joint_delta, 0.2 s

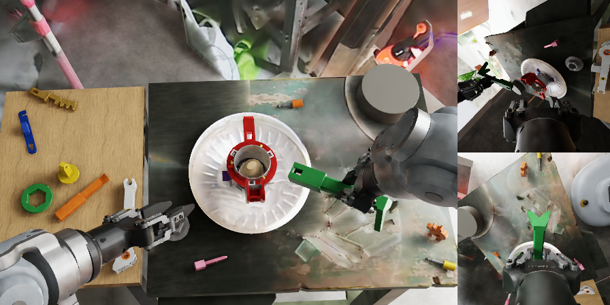R joints 59 59 -110 117 -79 37 -3, 429 -91 153, 22 20 -95, -92 38 -13, 22. L joints 23 6 55 -136 73 2 8, 377 162 161, 61 -57 -55, 24 79 -56, 48. Camera 92 60 959, 43 4 -90, 8 -100 0

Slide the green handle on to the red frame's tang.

R543514462504397458586478 L482483472503556435509496
